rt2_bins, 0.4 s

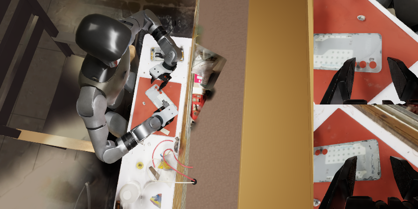R 243 -8 34, 30 65 -70, 81 -56 -18, 46. L 142 90 36, -25 -63 -74, -87 47 -11, 45. Camera 268 -267 1024, -9 26 -96, 94 33 0

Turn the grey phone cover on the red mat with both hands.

0 130 133 124 127 130 134 114 129 127 125 120 129 118 116
